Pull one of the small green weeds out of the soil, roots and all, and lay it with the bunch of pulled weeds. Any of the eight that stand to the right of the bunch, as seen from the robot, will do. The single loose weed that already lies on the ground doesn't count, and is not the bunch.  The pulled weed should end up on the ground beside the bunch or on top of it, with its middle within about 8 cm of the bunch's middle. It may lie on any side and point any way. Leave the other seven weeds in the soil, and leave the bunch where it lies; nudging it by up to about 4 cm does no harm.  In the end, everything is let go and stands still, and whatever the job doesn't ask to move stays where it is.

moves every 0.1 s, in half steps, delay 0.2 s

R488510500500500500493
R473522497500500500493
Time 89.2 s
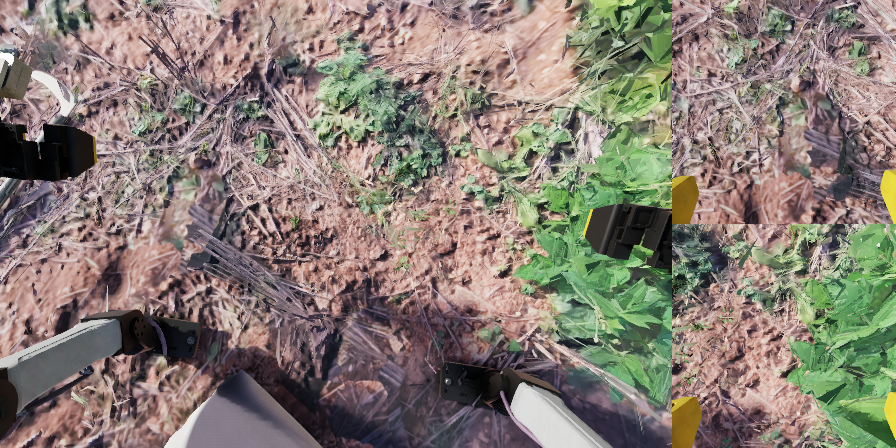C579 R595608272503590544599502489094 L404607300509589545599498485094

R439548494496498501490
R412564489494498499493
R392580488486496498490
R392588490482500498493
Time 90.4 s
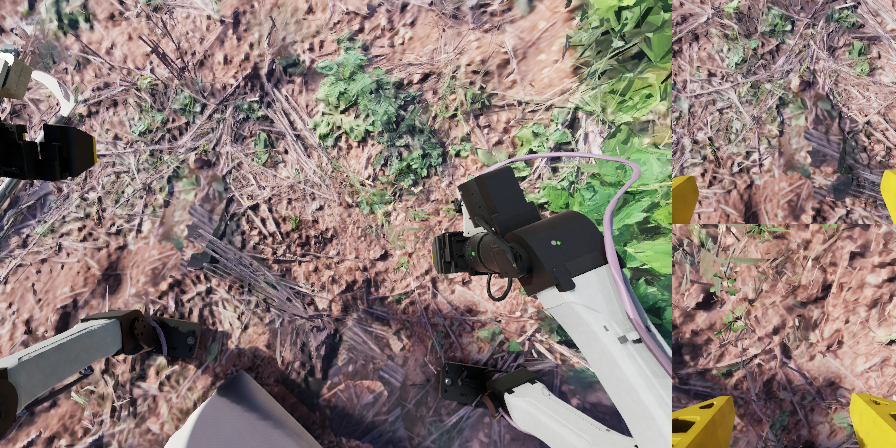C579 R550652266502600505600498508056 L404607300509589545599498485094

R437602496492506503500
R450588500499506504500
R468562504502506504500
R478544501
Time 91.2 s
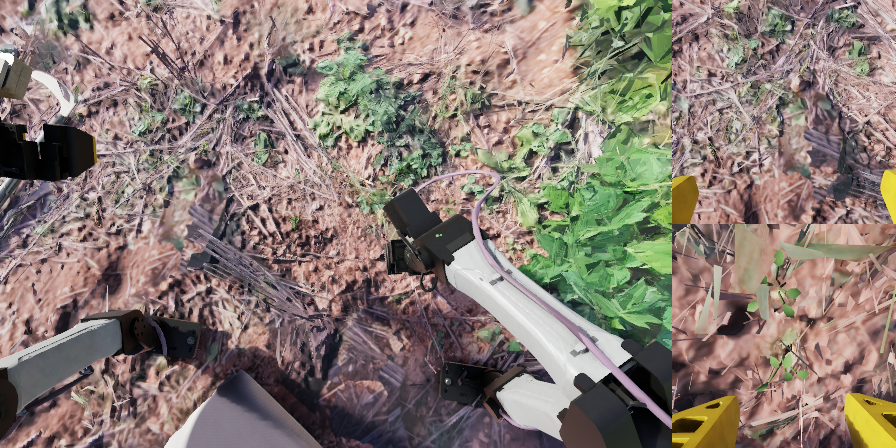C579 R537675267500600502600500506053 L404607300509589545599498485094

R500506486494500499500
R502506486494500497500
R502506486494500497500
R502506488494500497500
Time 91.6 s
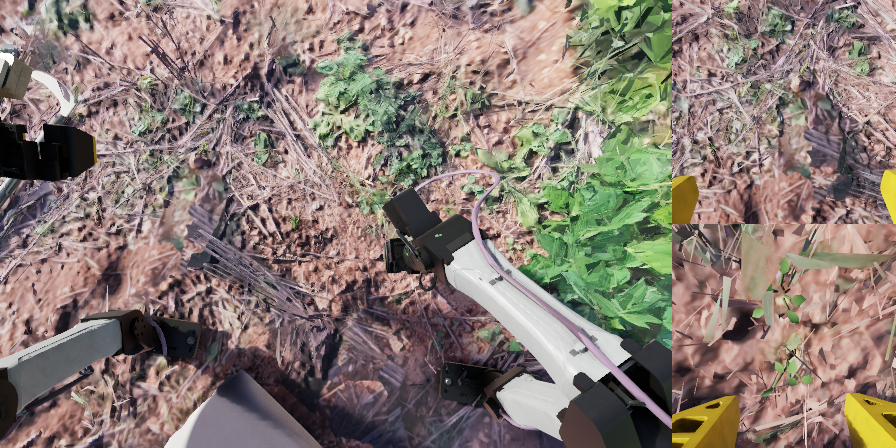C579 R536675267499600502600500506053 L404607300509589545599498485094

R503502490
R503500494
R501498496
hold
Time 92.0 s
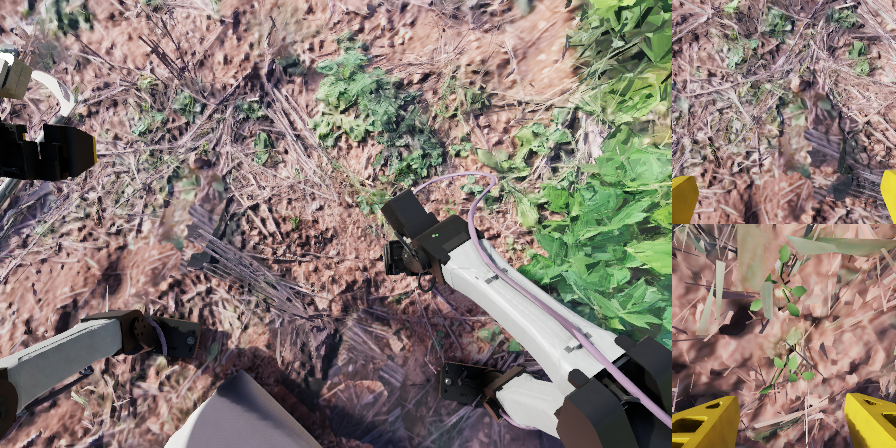C579 R537676265501600499600499506053 L404607300509589545599498485094

hold
hold
hold
R498508502
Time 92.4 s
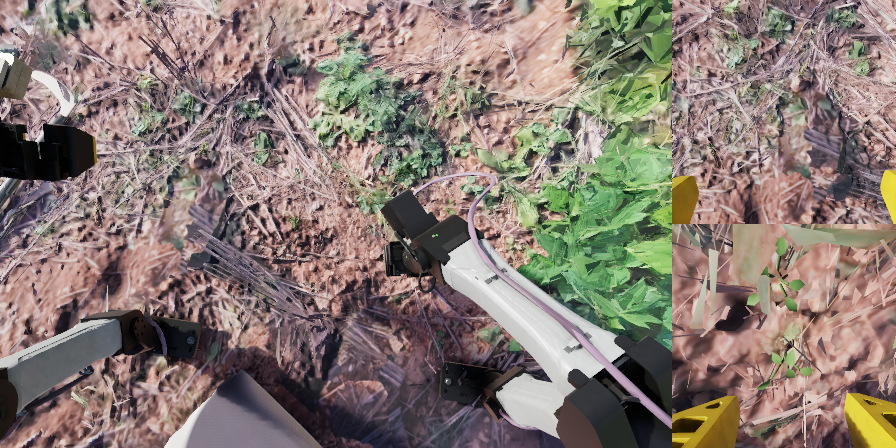C579 R537676265501600498600499506053 L404607300509589545599498485094

R498518500
R496538499
R496554499
R494556503
R491548509504500503500
R490532513507500505500
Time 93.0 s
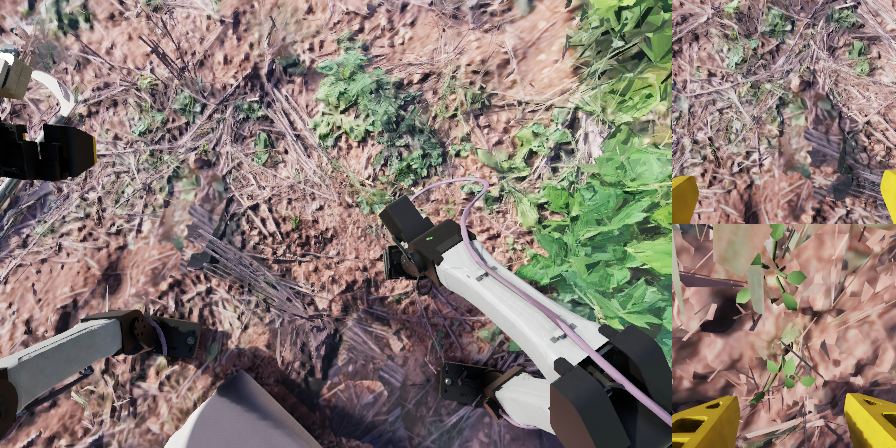C579 R537683263503600496600497506053 L404607300509589545599498485094

R490522513507500505500
R492512513506500503488
R493510509504500503488
R495508507504500501483
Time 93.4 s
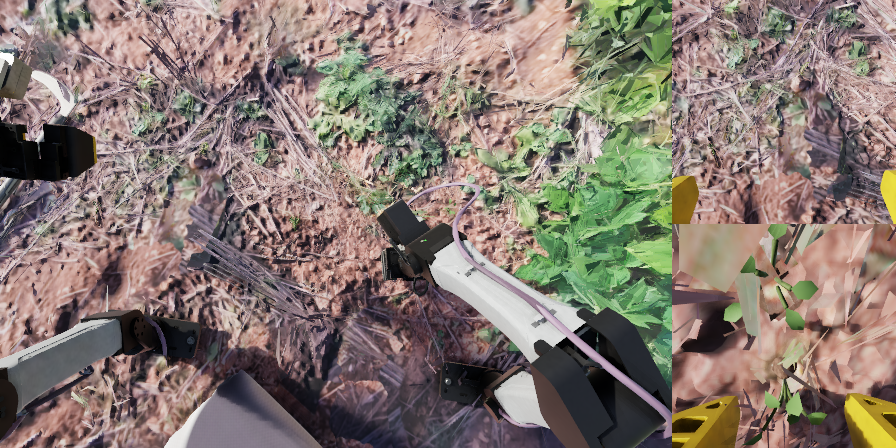C579 R537687264502600497600499506048 L404607300509589545599498485094

R497506506502500502488
R499506504502500502480
R499506504502500502485
R501504504502500502492
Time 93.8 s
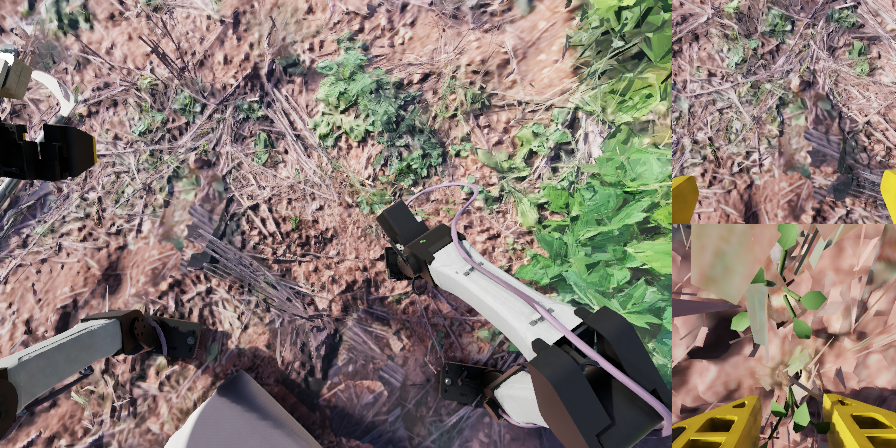C579 R536687264501600498600499506024 L404607300509589545599498485094

hold
hold
hold
R500500502500500500484
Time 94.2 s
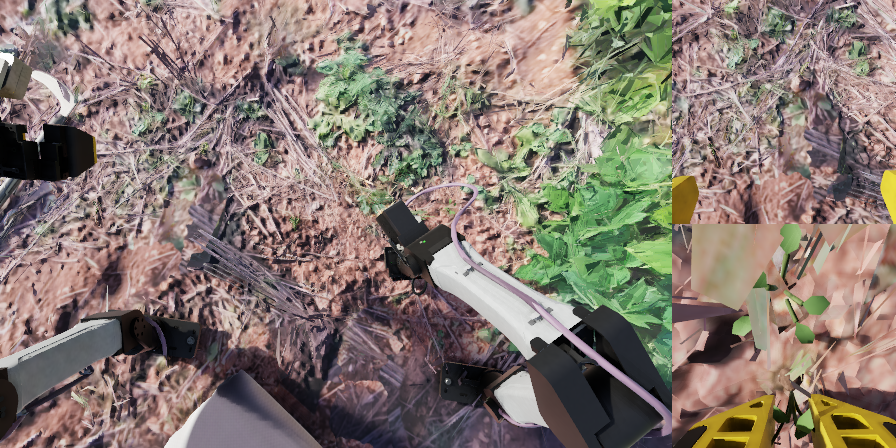C579 R536688264500600499600500506017 L404607300509589545599498485094

R500500502500500500484
R500500502500500500491
R500500500500500500491
R500500500500500500491
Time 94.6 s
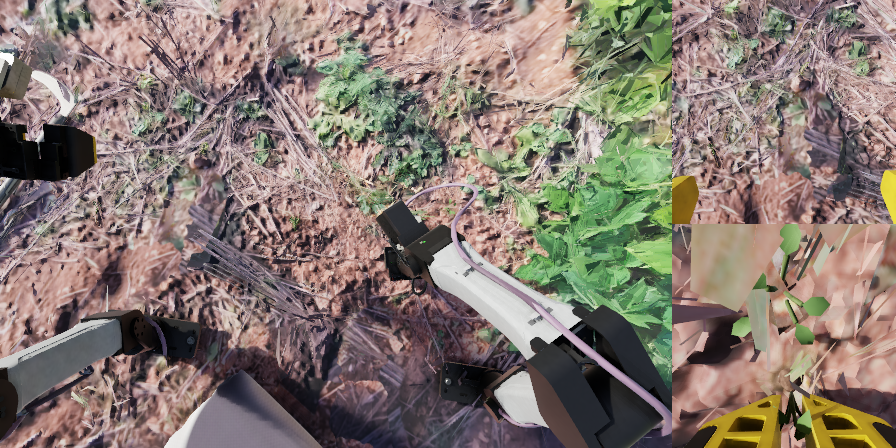C579 R536688264500600499600500506010 L404607300509589545599498485094

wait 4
R500490502
R500480502
R498450502
R496420502
R464394515508498501491
R431380527517496504491
R394408538541490507491
R379438544560486508491
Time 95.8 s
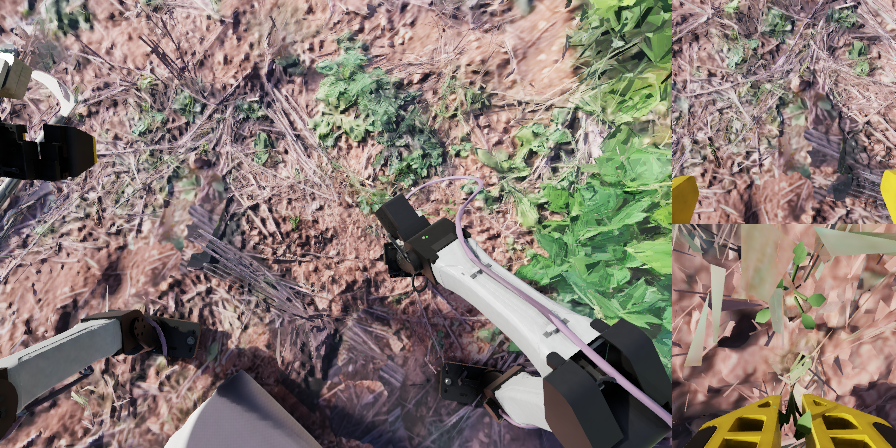C579 R531677267499600502600501508010 L404607300509589545599498485094

R377472550578486510491
R372484569593486516491
R375500581595490520491
R372506589592492522491
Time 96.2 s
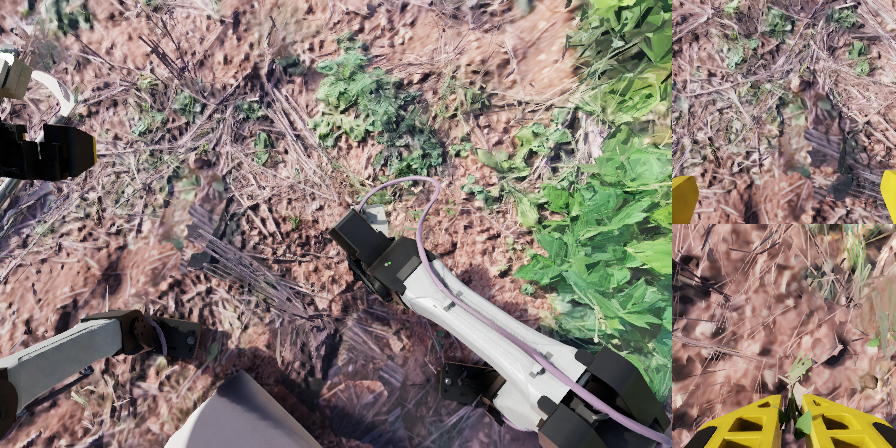C579 R512674270494595530598500522010 L404607300509589545599498485094

R384514588573496521491
R397514578557498519491
R419506563541502517491
R430498553530502514491
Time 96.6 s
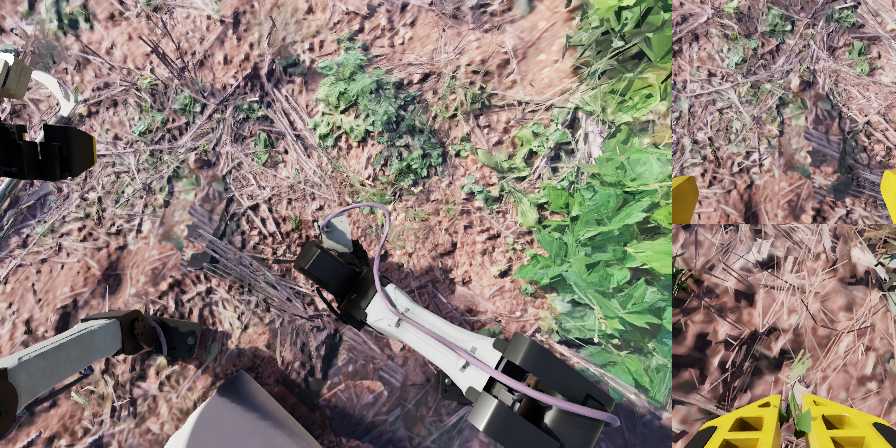C579 R497684277486581557596497528010 L404607300509589545599498485094

R443484542524502513491
R454480532520502512491
R469476524515502510491
R474476519513502508491
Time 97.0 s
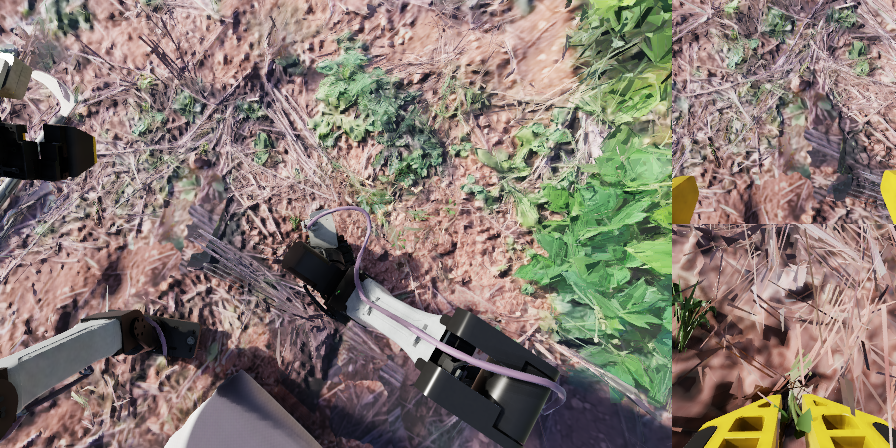C579 R491689282484576562596497528010 L404607300509589545599498485094

R478474517513500506491
R480474517513500506491
R480476515511502505491
R482478514511502505491
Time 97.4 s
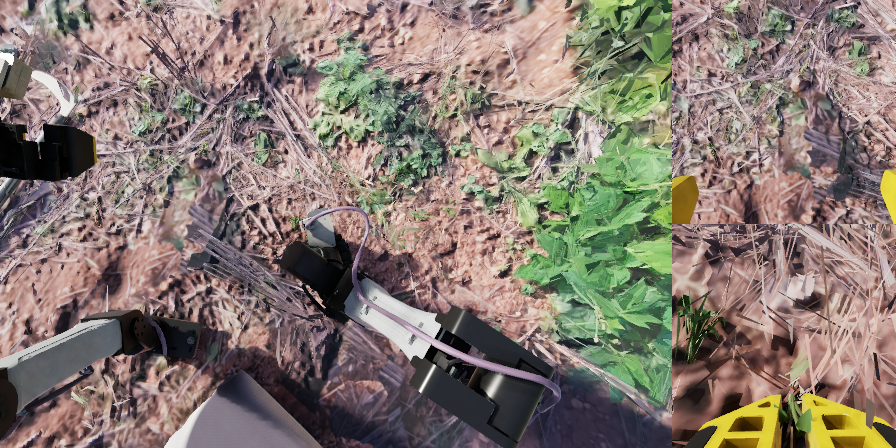C579 R490688283483575564596498528010 L404607300509589545599498485094

R483480512508500503491
R491486507506500503491
R497494504
hold
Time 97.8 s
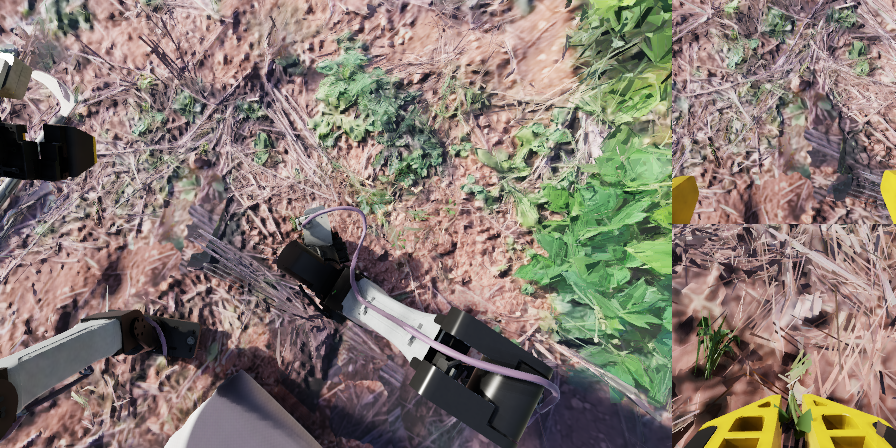C579 R488686284482572567596499527010 L404607300509589545599498485094

hold
hold
hold
R500502498498500500525
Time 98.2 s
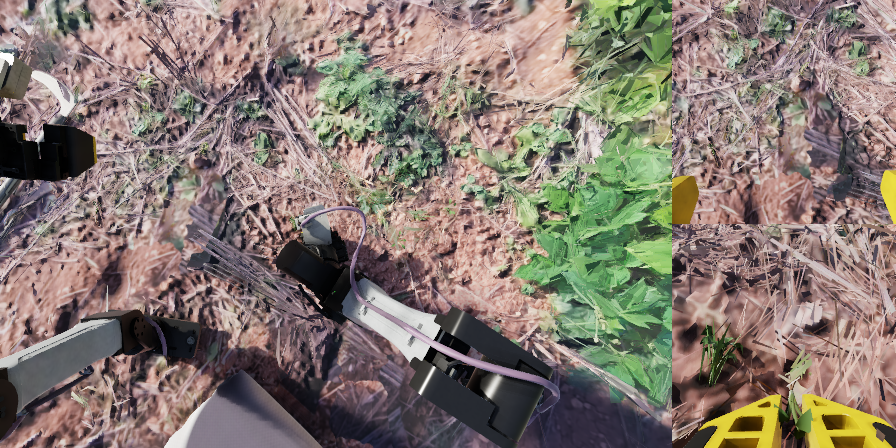C579 R488685285482572567596499527010 L404607300509589545599498485094

R500500498498500500525
R500500498498500500519
hold
hold
hold
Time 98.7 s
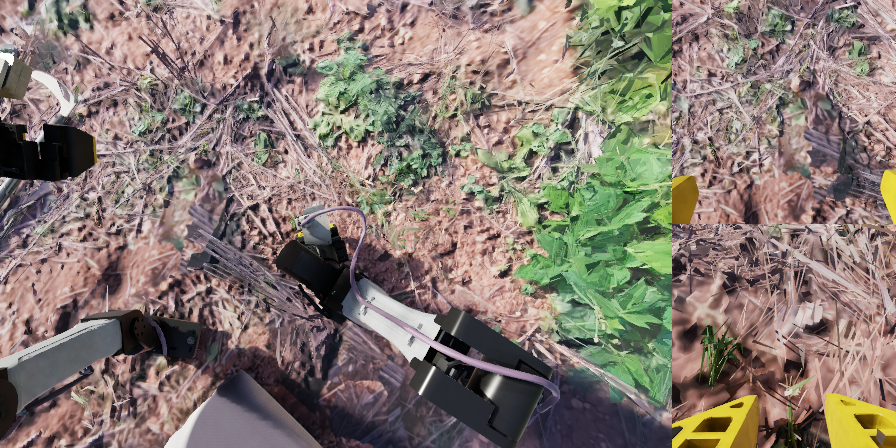C579 R488685285482572567596499527034 L404607300509589545599498485094

R501494494
R501488492
R504468483
R505446479
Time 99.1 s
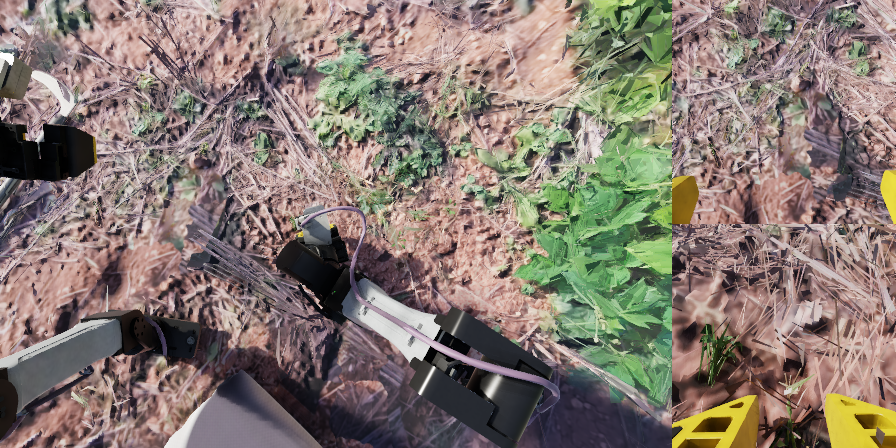C579 R488686284482572567596498527034 L404607300509589545599498485094

R507412473
R510388470
R515386472
R517396476
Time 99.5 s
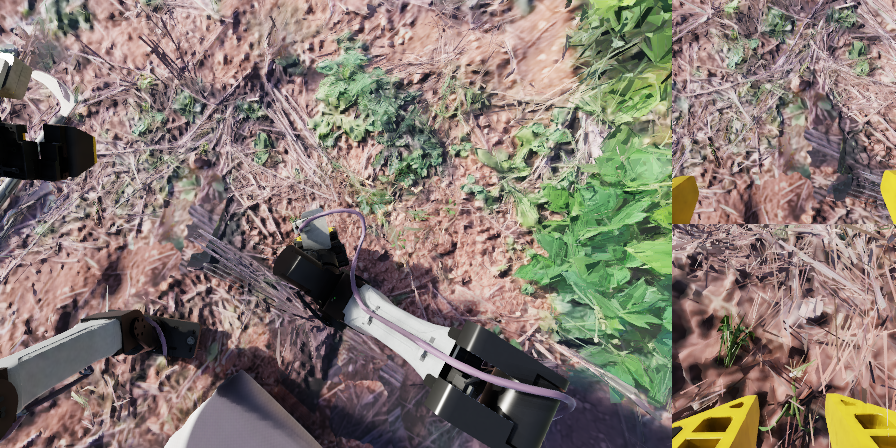C579 R487677280481572566596499529034 L404607300509589545599498485094

R518422484
R521446487499504496500
R519470493499504496500
R516480496
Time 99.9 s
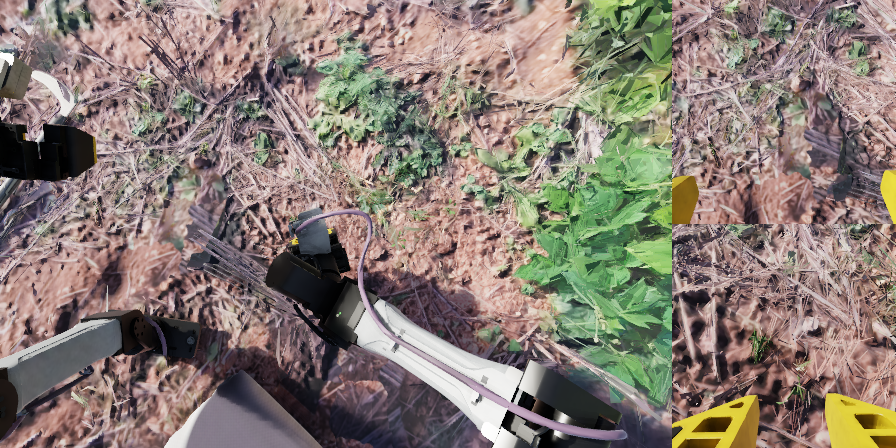C579 R488664277480572567596500529034 L404607300509589545599498485094

R510480499
R506476501504504503500
R504476503504504503500
R504474503504504503500
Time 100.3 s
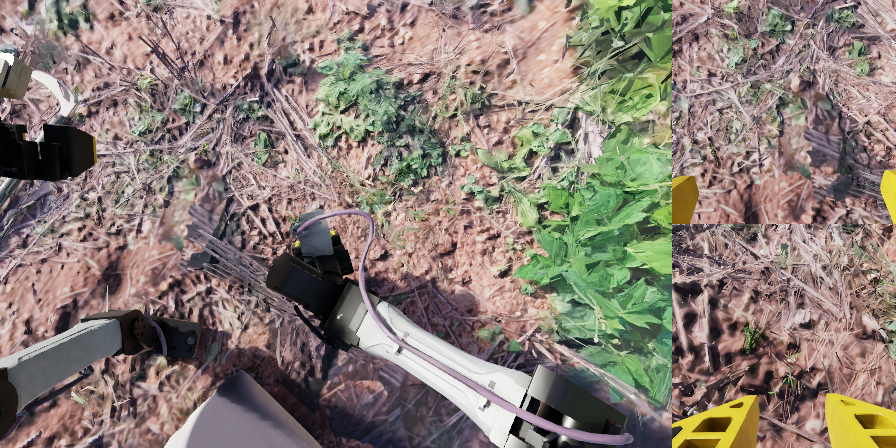C579 R489665276482573565596497529034 L404607300509589545599498485094

R502478504502504504500
R500482502
R500492502
hold
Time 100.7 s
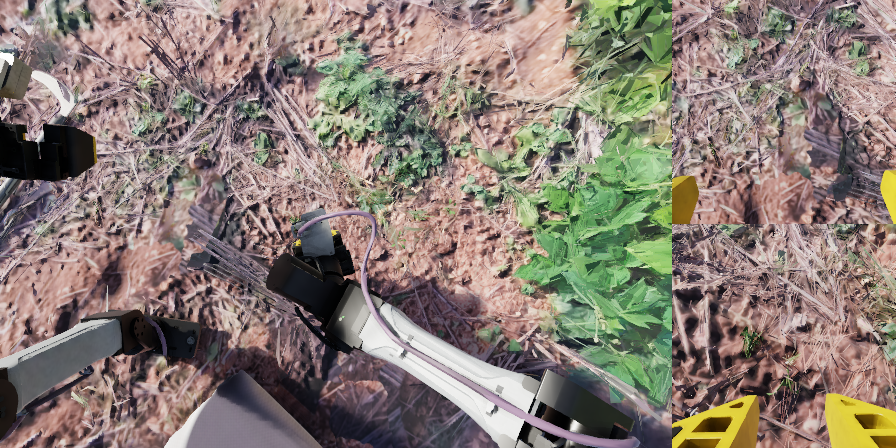C579 R489662277482572567596498528034 L404607300509589545599498485094

hold
hold
hold
hold
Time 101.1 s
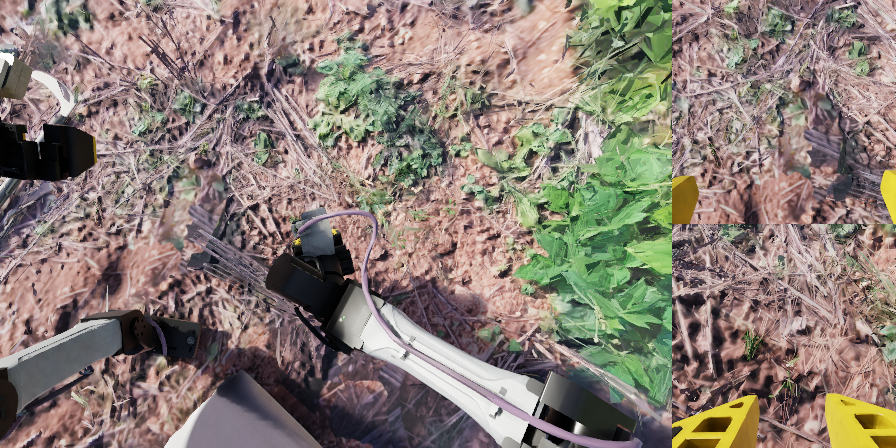C579 R489661277482572567596499527034 L404607300509589545599498485094

hold
hold
hold
hold
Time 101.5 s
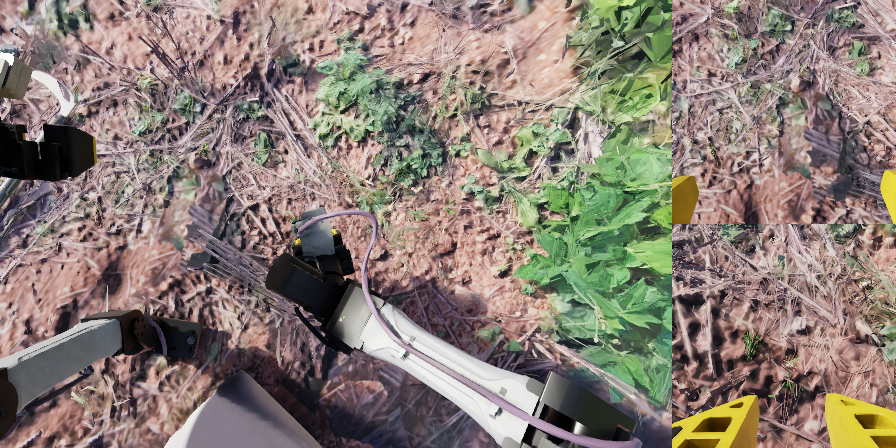C579 R489661277482572567596499527034 L404607300509589545599498485094

hold
hold
hold
hold
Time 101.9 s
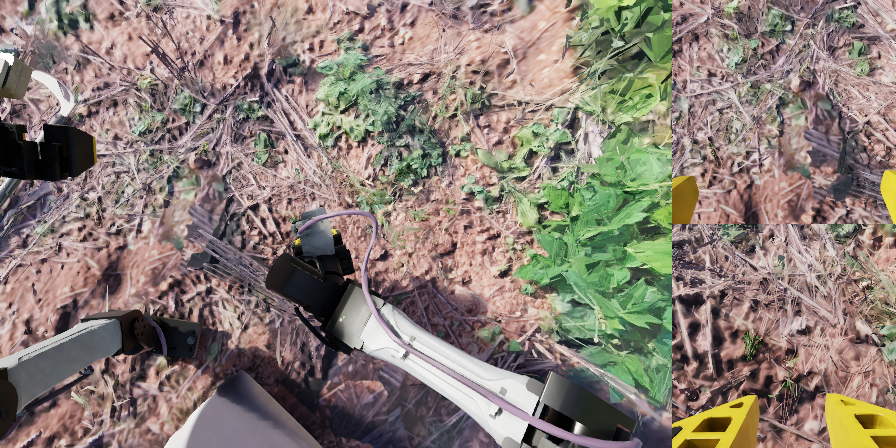C579 R489661277482572567596499527034 L404607300509589545599498485094

done
